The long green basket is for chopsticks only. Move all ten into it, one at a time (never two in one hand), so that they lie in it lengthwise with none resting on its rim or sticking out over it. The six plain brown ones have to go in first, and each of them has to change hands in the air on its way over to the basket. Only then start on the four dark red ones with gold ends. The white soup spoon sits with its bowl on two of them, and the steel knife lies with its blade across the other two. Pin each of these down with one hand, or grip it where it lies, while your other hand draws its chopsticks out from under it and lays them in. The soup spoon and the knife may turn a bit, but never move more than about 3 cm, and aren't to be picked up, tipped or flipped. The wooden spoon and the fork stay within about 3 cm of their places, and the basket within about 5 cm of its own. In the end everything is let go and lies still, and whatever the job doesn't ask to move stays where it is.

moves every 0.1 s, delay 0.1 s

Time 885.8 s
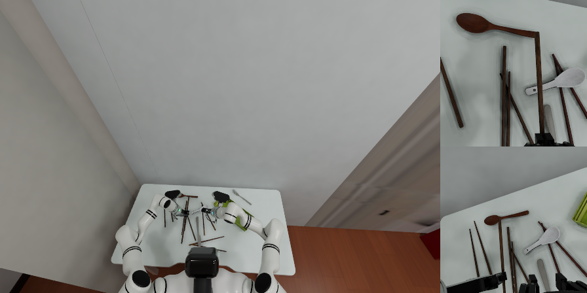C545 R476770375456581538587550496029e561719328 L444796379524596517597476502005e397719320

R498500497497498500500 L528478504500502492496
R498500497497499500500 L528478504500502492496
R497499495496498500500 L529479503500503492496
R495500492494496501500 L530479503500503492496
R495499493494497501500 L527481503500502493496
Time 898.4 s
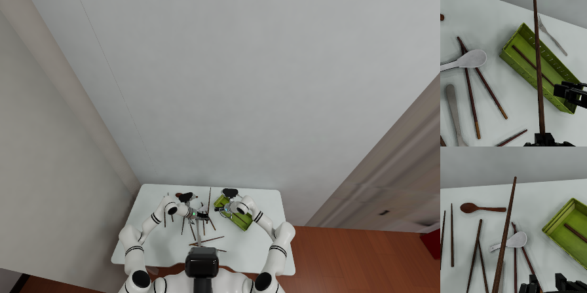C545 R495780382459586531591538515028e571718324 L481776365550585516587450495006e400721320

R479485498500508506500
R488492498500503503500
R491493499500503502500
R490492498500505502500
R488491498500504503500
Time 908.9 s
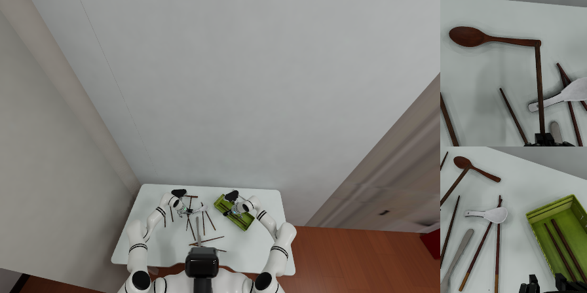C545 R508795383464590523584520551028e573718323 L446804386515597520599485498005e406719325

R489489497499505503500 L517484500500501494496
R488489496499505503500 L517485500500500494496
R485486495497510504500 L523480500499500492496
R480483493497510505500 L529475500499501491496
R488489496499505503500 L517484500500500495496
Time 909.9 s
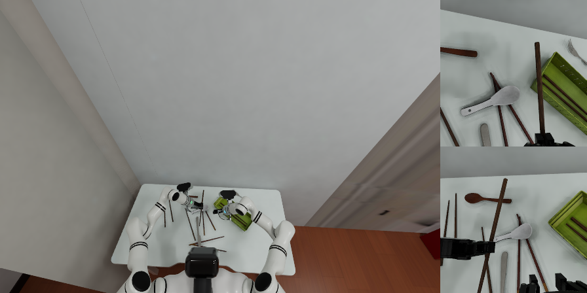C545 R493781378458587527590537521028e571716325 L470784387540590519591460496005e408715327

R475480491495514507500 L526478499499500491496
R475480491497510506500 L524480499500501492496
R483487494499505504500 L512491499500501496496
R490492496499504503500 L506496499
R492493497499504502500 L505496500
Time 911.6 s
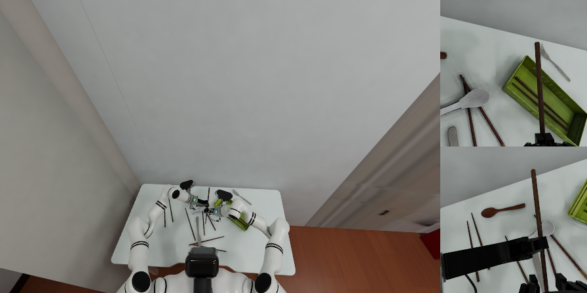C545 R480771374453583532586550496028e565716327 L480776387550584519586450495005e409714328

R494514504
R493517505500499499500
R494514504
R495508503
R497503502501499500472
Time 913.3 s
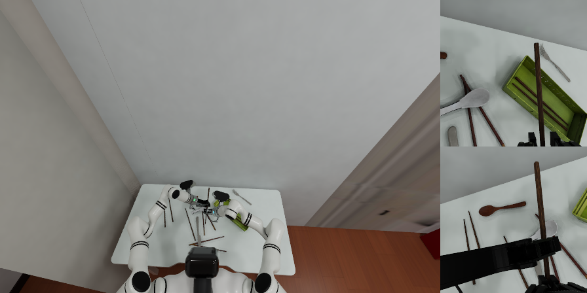C545 R476777376454583531587549498005e562719327 L479776387550584519586450495022e409714328

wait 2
L497495499
L494489498
R505502501501499499496 L483481496500499501500
R509504502501497499496 L474477495
R508504502 L479484498
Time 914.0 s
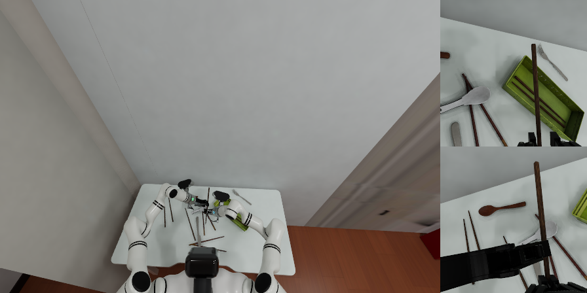C545 R477778376454583531587549500005e562719327 L476770385550585519586450495022e406712327

R512505504500497498496 L476501501501497504500
R517507504501494496496 L470512502501496506500
R521509506501494496496 L463517504502496506500
R514506504501497498496 L475511503502497504500
R517507505501496497496 L476512502501497504500
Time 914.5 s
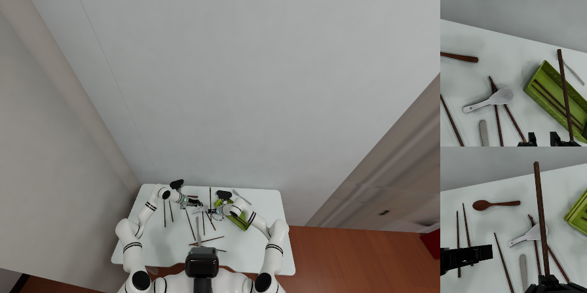C545 R484781377455585528589544509005e566718326 L463772386543587522590456498022e399711324

R523510505502491495496 L472515504502497505500
R529512508502492494496 L464520504502496507500
R519507505501496497496 L477513503501497504500
R519507505501495497496 L477512503501497504500
R523510506501492495496 L471515504502496505500
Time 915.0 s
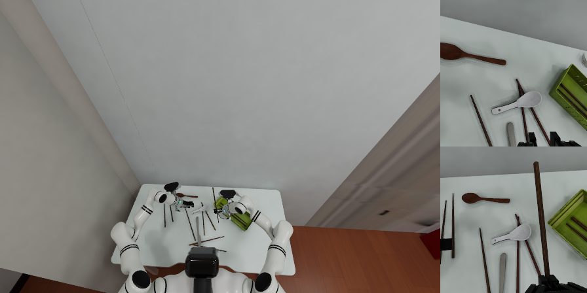C545 R494785380458587526590537522005e570717325 L451779387535590527593463502022e394713321

R529512508501492494496 L464520503502496507500
R519508504501495497496 L476513502502497504500
R519508504501495497496 L477512502502497504500
R523510505501492495496 L471515504502496505500
R529512507501492494496 L464520503501496506500
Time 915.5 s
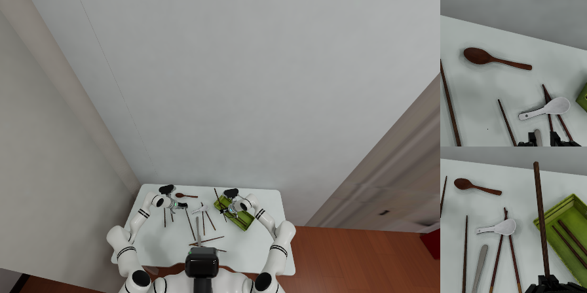C545 R503789382461589523589530535005e572716324 L440785389528591531595469505022e391715317

R519507503501495497496 L476513502501497504500
R518507503501495497496 L477513502501497504500
R523510505501492495496 L472515504502497505500
R528512507501492494496 L464519503502496507500
R517507504501495497496 L476512502501497505500
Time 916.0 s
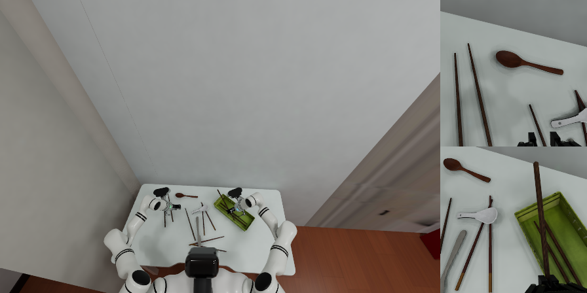C545 R516795385466592520585520549005e573716324 L425794390517592535597478511022e388717314

R517507504501495497496 L477512502501497504500
R523510505502492495496 L472516503502496505500
R528511507502491494496 L465521502502496506500
R517507504501495497496 L478513501501497504500
R515508503500495497496 L478513501501497504500
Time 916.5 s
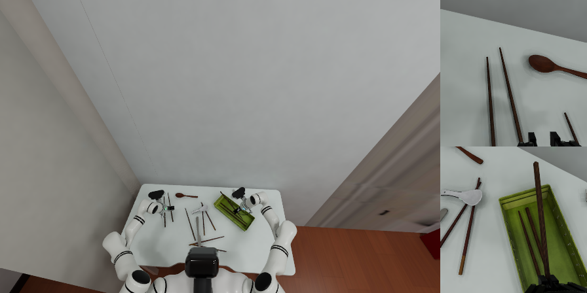C545 R527799388471594519579512561005e573715324 L412801392507592539598486516022e386719311

R519511504501491496496 L474517503502497505500
R522513505501492495496 L468520501501496506500
R513509503501495497496 L479514500501497504500
R505509502501496498496 L486513503501498503500
R503511501501495497496 L488516505501498503500
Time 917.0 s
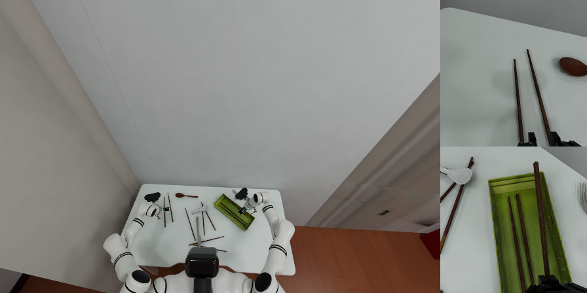C545 R535804390475595517572506570005e571716325 L401807393498591541598493520022e386721309

R503512500501496497496 L489515505501498504500
R502510501501496498496 L494511505501499503500
R503508500500497498496 L495509504
R502506500 L495507503500499502500
R500505501501498499496 L498506503
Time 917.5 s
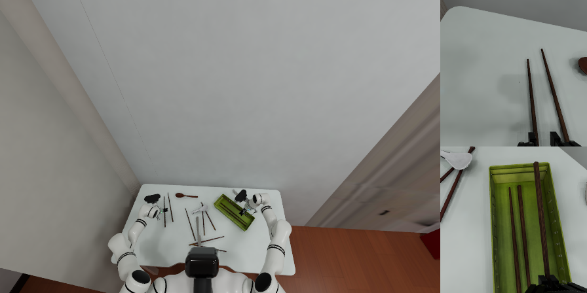C545 R537809390478596517567502575005e569717325 L395814395492590542597497524022e390724311

R500506500 L500506504501500501500
R500506499500497499496 L500506504
R500506499500497499496 L499507503501500502500
R499504500 L500505503
R499503500 L501502502
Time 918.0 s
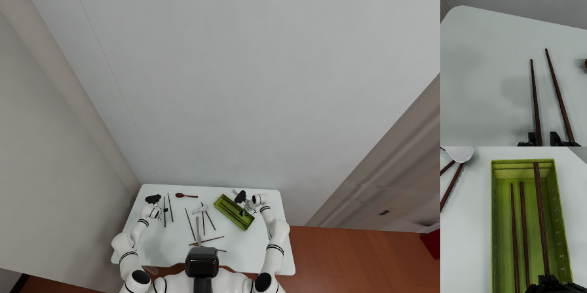C545 R537811390479596517564500577005e567718326 L395817396490590543597499525022e392725312

hold
hold
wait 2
R500507500 L499504501499500500500
R500513500 L499508502
R499519499 L501511504499499499500
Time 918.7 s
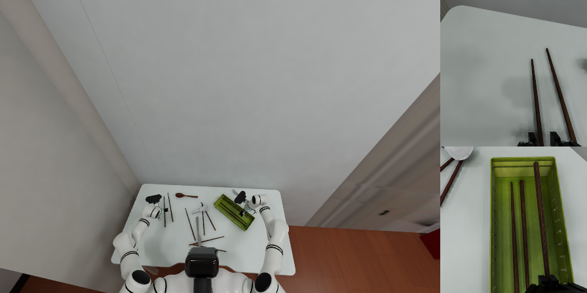C545 R537813391479596517564500577005e566719326 L394819397489590542597500525022e394726313

R498522500 L502511506
R497518499 L502508505
R496511499 L503506504
R497504500500500500514 L502505502499500499491
R499501500500500500510 L502504501499500499491
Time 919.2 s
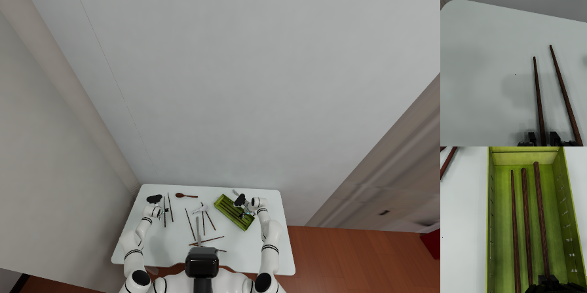C545 R537821390479596517564500577006e560722326 L394823399489590541597500525020e399727316

R499500500500499500507 L502502501500499500494
L502502501
R499494500 L502502500500500500487
R499488500 L502503499500500499488
R499477499500501500500 L500496499
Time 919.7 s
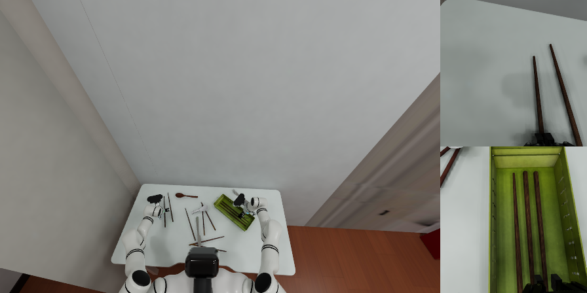C545 R536820391478596517564501577015e561722326 L394824399489590541597500525005e400727317

R497468498500503501500 L500490498
R499476499 L498491499
R489476496500506502513 L502481497500501500496
R473469492498512506513 L509469496500501498496
R468470493499510507509 L515466497501503496496
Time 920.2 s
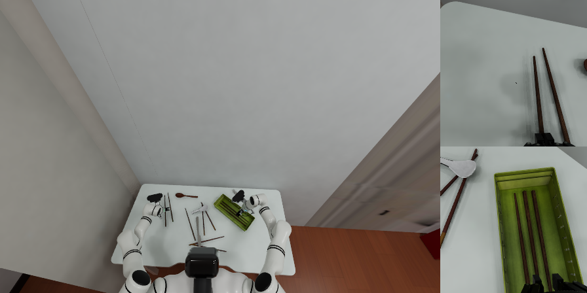C545 R529806389476595518571505570023e569718325 L398818399492591541597498524005e396725315

R476479494500509505500 L517473495500502495496
R476483493500509505500 L522476494500502495496
R486489496500505503500 L513485497500501497496
R486489497500505503500 L515487496500502496496
R479485496499509504500 L522484494500503495496
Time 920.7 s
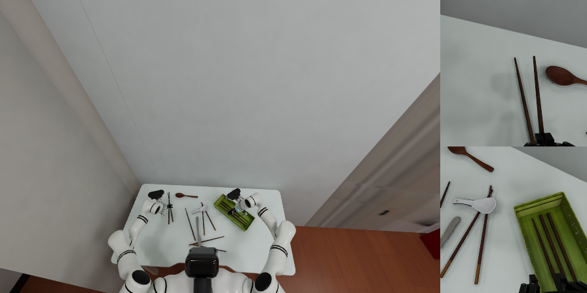C545 R517797386470593521579513559028e573716324 L407806398500590543598491520005e390721313

R472482494499508506500 L529479495501504493496
R484488497500504503500 L516488496500502496496
R484489497500505503500 L515489496500501496496
R478485496499509504500 L523484495500502495496
R471481494500509505500 L530479496500504493496
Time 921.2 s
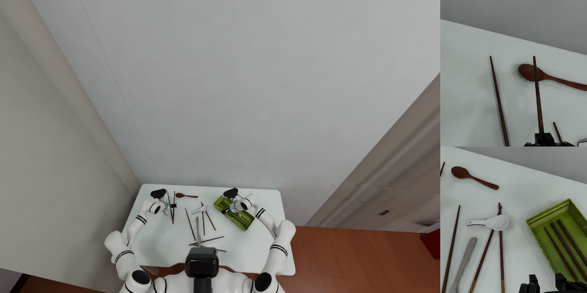C545 R506790384465591524587521544028e572715325 L419798396511590543597481515005e388719312

R483489496501504503500 L517487497500502496496
R483489496500504503500 L518486498501502496496
R478486496499509505500 L524483495500503495496
R469481494500508506500 L530479495500504493496
R483489496500504503500 L518487497500502496496
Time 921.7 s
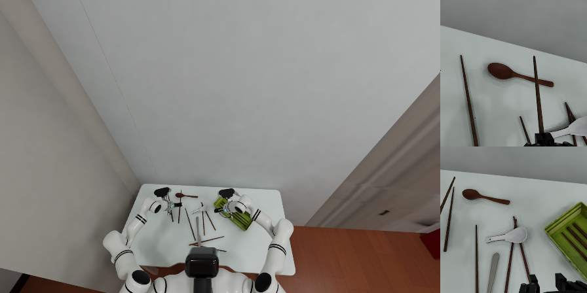C545 R494782381461588529590530530028e570715326 L432789394522588543596472509005e387718312

R483489496500505503500 L518487497501502496496
R478486495499509505500 L524483496501503495496
R469481493500508506500 L531479496501504493496
R482488496500504503500 L518487497500502496496
R481488496500504503500 L518487497500502496496
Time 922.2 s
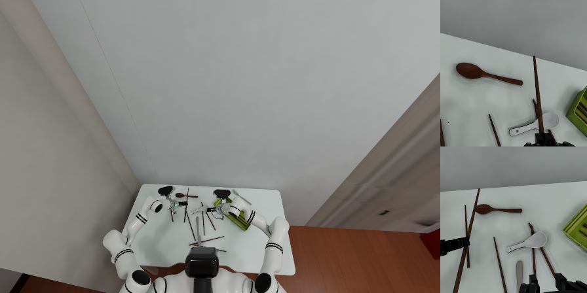C545 R483775379458585533591538518028e565714328 L444781392532585543593463504005e387717314

R477485495499509504500 L525483495500503495496
R471482493500508505500 L530479496501504494496
R481488495501504503500 L520487497500503496496
R486491497501503502500 L516490497500502496496
R486492497500505502500 L516490497500502496496
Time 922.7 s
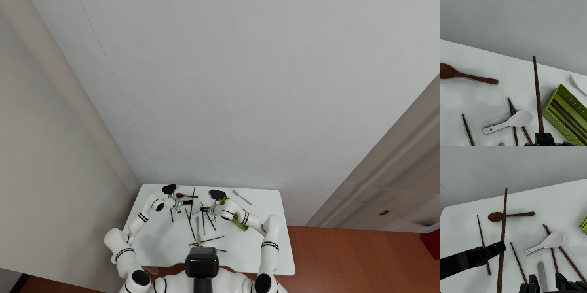C545 R473769377457582537589545506028e558714330 L454774391540582541590456499005e389716315

R485491497500504503500 L516489497500502497496
R488492497500503502500 L514491497500501497496
R492494498500503501500 L511493497
R492495498 L508495498500501498496
R494496499500501501500 L507495499
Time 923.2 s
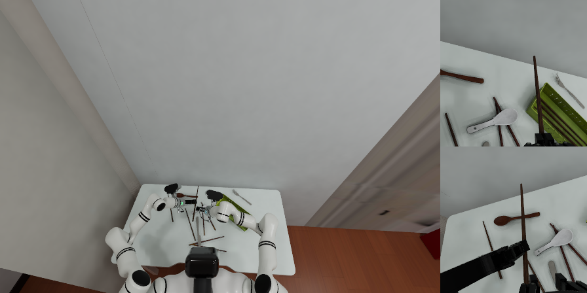C545 R468765375456581540588548499028e553713332 L460770390545580541588452497005e390715316

R495496500500502502500 L507495499500501498496
R495497500 L508495498
R494496499500502501500 L508495498500501498496
R496497500 L506496499
L502498499
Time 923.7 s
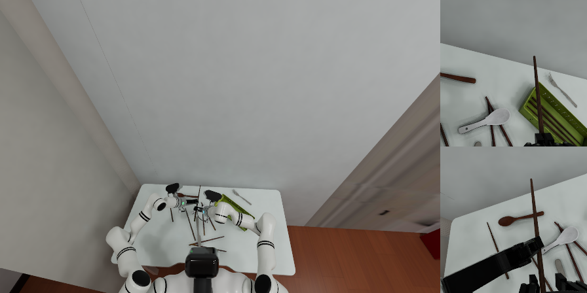C545 R465764375456580541586550496028e551713332 L463768389547579540587450496005e390715317

hold
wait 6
R498504502
R496508503
R493513504
R492516506
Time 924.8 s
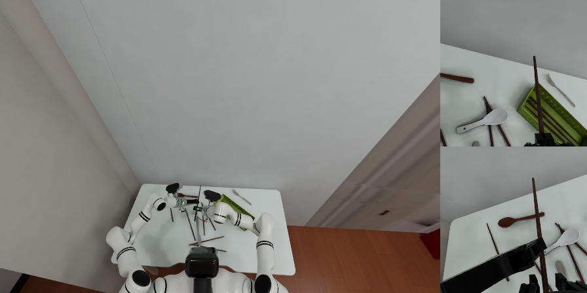C545 R463766376456580541587550496028e550714332 L464768389548578540586450495005e390715317

R494513505
R495509503
R497504501500501501472
R499502499500501500472
R499501499500500500485
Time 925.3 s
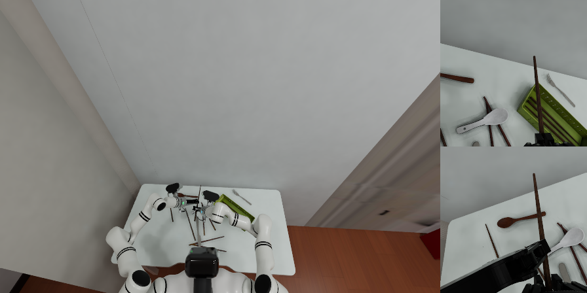C545 R461770378456580542586550495011e548716331 L464768389548578540586450495005e390715317

R499501499500499500495
R499501499499499500495
R499501499499500500495
hold
hold
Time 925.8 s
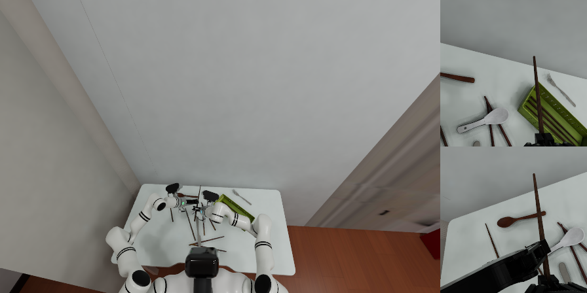C545 R461770378456580541586550495006e547716331 L463768389547578540586450496005e390715317

L501499501500500500518
L501499501500500500518
L501500500500500500514
hold
hold
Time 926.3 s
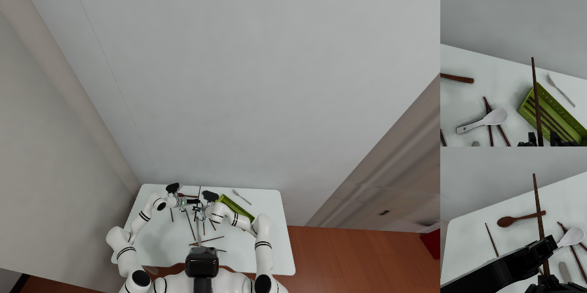C545 R461770378456580541586550495006e547716331 L464768389548578540586450495022e390715317

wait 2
L497495497
L493490495
R506502500501498499495 L485484490499499501500
R511504501501496498495 L478483484498498502500
R518508503501495498495 L480504486497496506500
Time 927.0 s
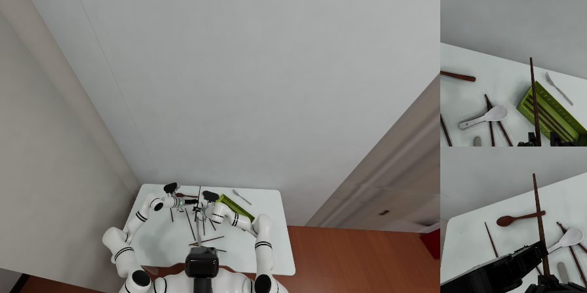C545 R462771378456580541587549497006e549716331 L461763386547579540586450496022e388713316

R521509504502494497495 L484527490495494508500
R525511504502494496495 L489535491494494509500
R515506503501496498495 L496519495496497505500
R519508504501495498495 L497519496497497505500
R525511504502492496495 L494529495495495507500
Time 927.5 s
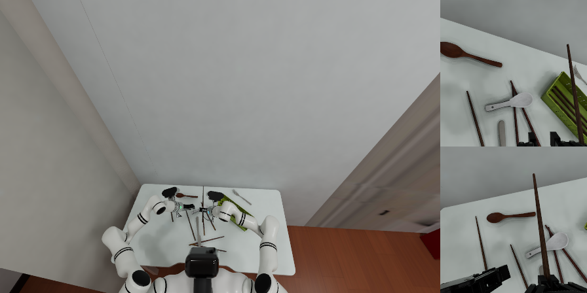C545 R471775379457582539589544507006e556717330 L455773381535586537591459507022e387712316

R534515506502492494495 L493536492494494508500
R521508504501495497495 L497520496497496505500
R522509505501496497495 L497521495496497505500
R526511504502492496495 L494529495495495507500
R535515506502492495495 L493536493494494508500
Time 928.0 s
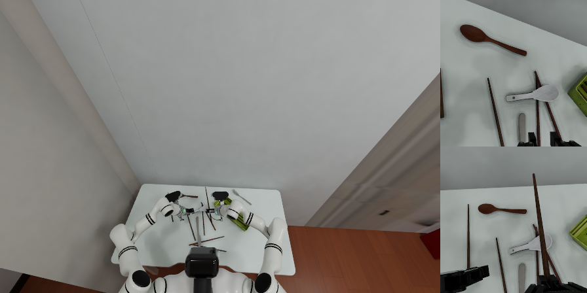C545 R483781380457584534590536524006e565717327 L451788379521593532594472520022e393716319

R523509505501496497495 L498521496497497504500
R522510504501495497495 L498521496497497505500
R525511503502491496495 L494529495495494507500
R535515505502492495495 L494535492494494508500
R522509504502496497495 L498521495496497505500
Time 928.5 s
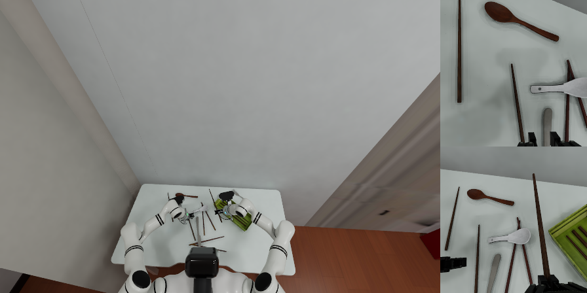C545 R496787382459586531588528539006e573716324 L447803376507597525594485531022e401720321

R523510504501496497495 L500519497496497504500
R528512505502491495495 L497524500496496505500
R535515506502492494495 L498528498496496506500
R533515505502492495495 L501520500497497504500
R534515505502491495495 L503513501498498503500
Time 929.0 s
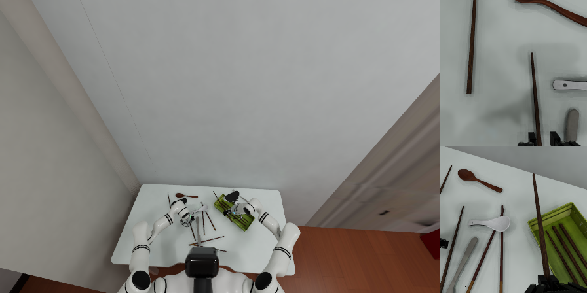C545 R508792383462588529584520551006e577716321 L445814375497598519592496538022e410723323

R534515505502492495495 L502510502498499502500
R533515505503492495495 L502505501
R531516504503491495495
R528514504502493495495
R518509503501496497495
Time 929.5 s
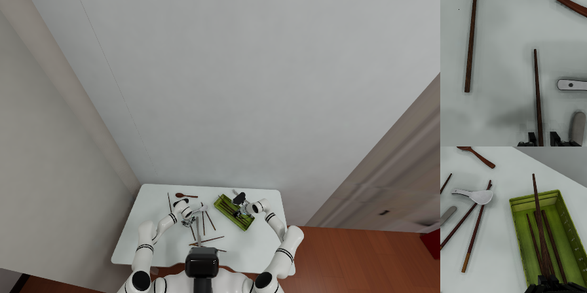C545 R525801386466590526573508568006e581717318 L445818375493598516592500540022e416724325

R510510502501496498495
R507513501501495497495
R505513500501496498495
R504511501501497498495
R504509501500498498495
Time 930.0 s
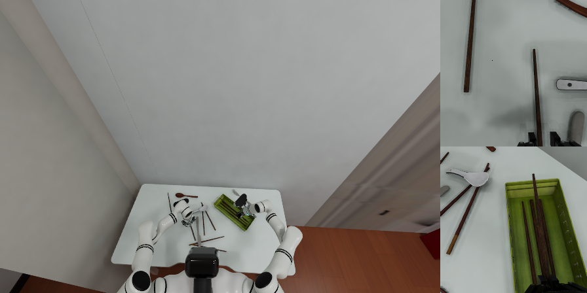C545 R531807386469592525567503574006e580719318 L446818375493599516592500540022e416724325

R502506500
R500505500501498499495
R500507500
R501508501501498499495
R501507501501498499495
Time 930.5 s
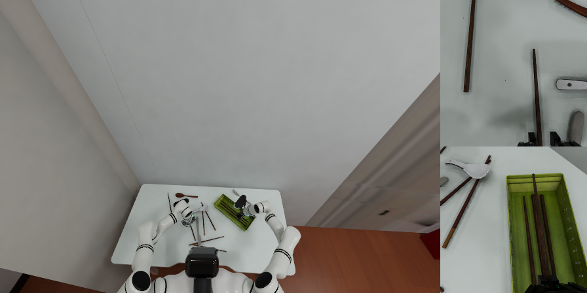C545 R531810386470592525565501576006e578720318 L446818375493599516592500540022e416724325

R501504500
hold
hold
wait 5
R500507500 L500504501
R501513499 L499508502
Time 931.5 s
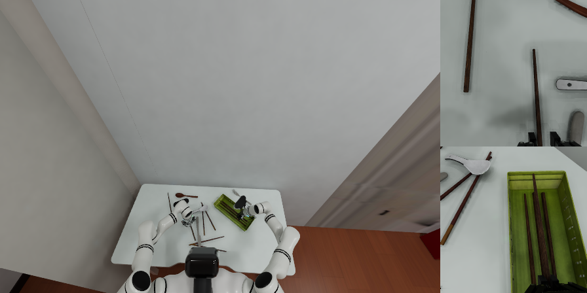C545 R531812387470592525564500577006e578721318 L445819375493599516592500540022e416724325

R501520498 L500511502
R500523499 L500512502
R498518499 L500510502
R497512498 L500507501
R498505499499500501514 L500506501501500500491
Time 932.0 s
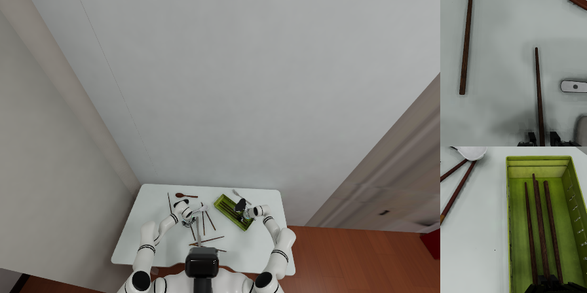C545 R532820386470592525563499577006e574725318 L445823376494599516592499540022e418726324

R498502499499500500509 L500505501501500500491
R498500500500500500506 L499505499500499501494
L499504499
R499493500 L500503500500500500487
R500487500 L500503500500500500488
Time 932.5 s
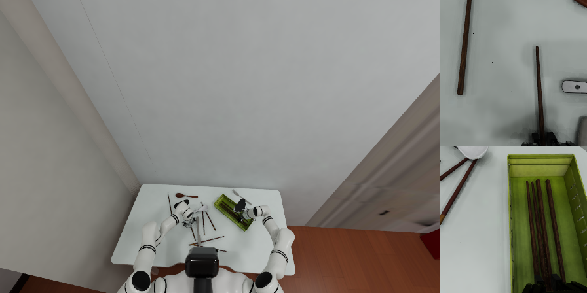C545 R531821386470592525563500577015e574725318 L445825376493598516591500541009e419726324

R498475500499502501500 L499497499
R495467499499504502500 L499492499
R495472501500503501500 L499491500
R488473497498508503513 L502480502500501498496
R477468494496514507513 L508467503501503497496
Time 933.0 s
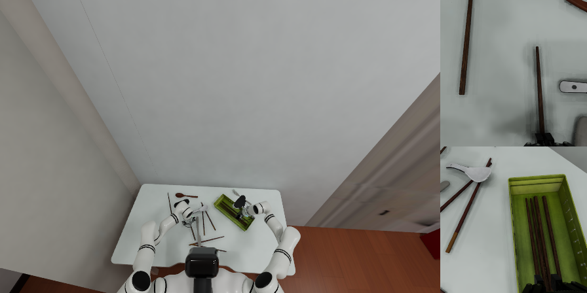C545 R528809385469592525569504572017e578720318 L446821376494599516592499540005e418725325

R475470495497512507509 L512465507502505495496
R481479496497510505500 L517469508502506493496
R482483495497509505500 L519472508502506492496
R480482495497509505500 L522473508502507492496
R481482495497510505500 L523474508502508491496
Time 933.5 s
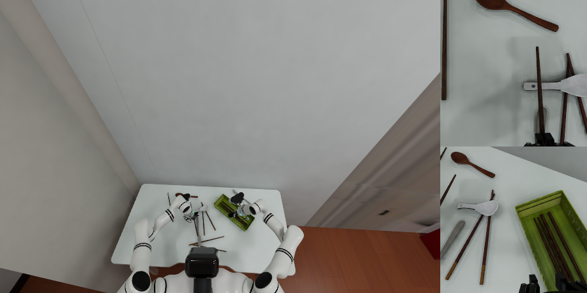C545 R517797382463589526582518555028e580716319 L455806379507598518594487530005e412720326

R481482496497510505500 L523475508502508491496
R481482496497510505500 L523476509502507491496
R480482495497510506500 L525475510502508491496
R480483495498509506500 L525476510502507491496
R481483495497509505500 L524475509502507491496
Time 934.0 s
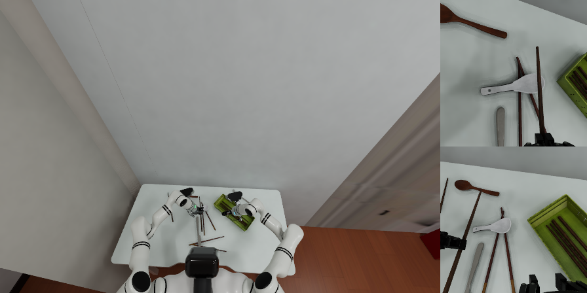C545 R507788380459587528588530536028e580715320 L468793383526595519595471515005e411716328

R480482495497510505500 L525475508502508491496
R479482496498510505500 L524476509502507491496
R476480494497511506500 L526475509502507490496
R471476493496514508500 L527474510502508490496
R475480493497511506500 L519482507501505493496
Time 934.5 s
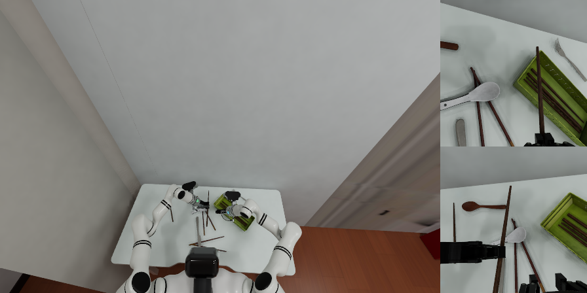C545 R496778377457584532590542513028e577714322 L481780387544588517589455500005e414712330

R483487495498505503500 L511491503500502497496
R490491497499504502500 L505497501
R491493498499504503500 L504497500500501499496
R493495497499503502500 L503498500
R495496498 L502499500500501499496
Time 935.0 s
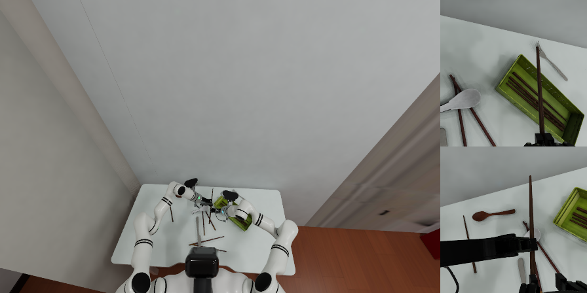C545 R489773375455583534588548501028e574713324 L485776389549586516587451496005e417710331

R494495498499502501500
R494494499499503502500
R493494499500503502500
R496497499
R498499499
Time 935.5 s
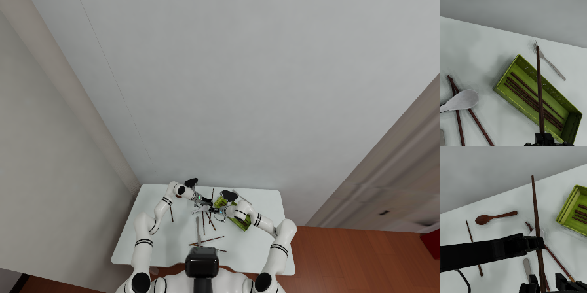C545 R487771375454582535586550496028e572713325 L486775389550585515586450495005e417710331

hold
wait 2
R497503501
R495507502
R494513504
R492516505
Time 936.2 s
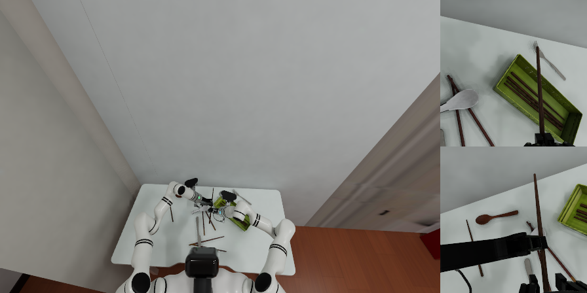C545 R485772375455582535587550496028e571714325 L486775389550585515586450495005e417710331

R494513504499501500500
R495509503
R497504502500500501472
R499501500500500501472
R500501500499500500485
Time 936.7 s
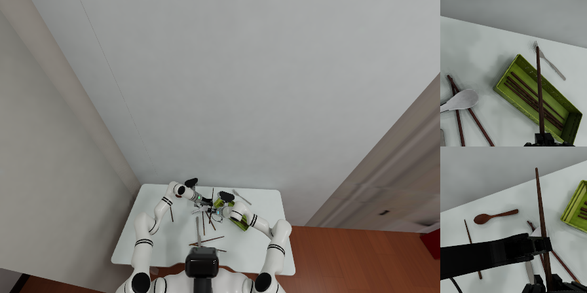C545 R483777377454582535586550495011e569717326 L486775388550585515586450495005e417710331

R499500500500500500495
R500499500500500500495
R500499500500500500495
hold
hold
